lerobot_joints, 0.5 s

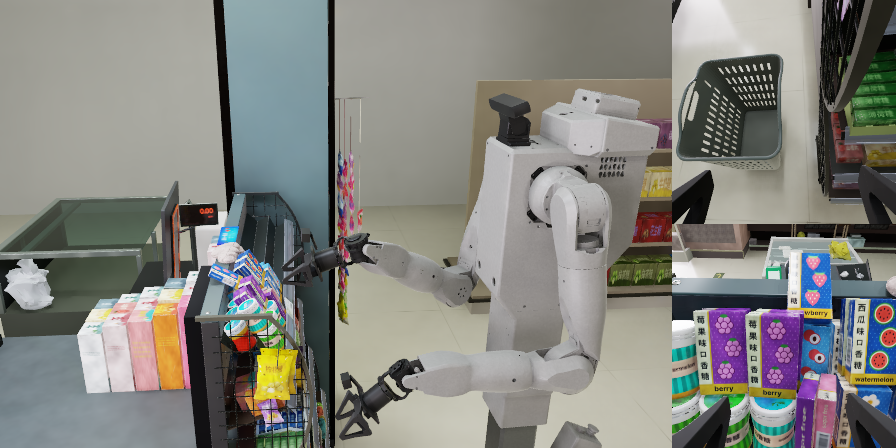R joints -23 11 25 96 -12 -48 -36, 723 46 166, 95 -2 -33, -2 -100 2, 71. L joints -5 9 -1 -97 0 40 1, 600 279 -161, 78 6 -62, -3 -99 -14, 89. Torso joints -74. Base. Camera 766 1519 846, -11 -93 -34, -99 12 0
{"right_j1.pos": -22.8, "right_j2.pos": 10.5, "right_j3.pos": 25.1, "right_j4.pos": 96.0, "right_j5.pos": -12.5, "right_j6.pos": -47.7, "right_j7.pos": -36.1, "right_grip.pos": 79, "left_j1.pos": -5.3, "left_j2.pos": 8.5, "left_j3.pos": -0.7, "left_j4.pos": -96.9, "left_j5.pos": -0.4, "left_j6.pos": 40.1, "left_j7.pos": 0.6, "left_grip.pos": 99, "t1.pos": -73.5, "forward.pos": 0.0, "left.pos": 0.0, "turn_left.pos": 0.0}

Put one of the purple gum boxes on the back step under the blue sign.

{"right_j1.pos": -28.6, "right_j2.pos": 11.8, "right_j3.pos": 25.8, "right_j4.pos": 89.2, "right_j5.pos": -19.5, "right_j6.pos": -49.1, "right_j7.pos": -47.1, "right_grip.pos": 80, "left_j1.pos": -5.3, "left_j2.pos": 8.5, "left_j3.pos": -0.7, "left_j4.pos": -96.9, "left_j5.pos": -0.4, "left_j6.pos": 40.1, "left_j7.pos": 0.6, "left_grip.pos": 99, "t1.pos": -73.5, "forward.pos": -0.2, "left.pos": 0.0, "turn_left.pos": 0.0}
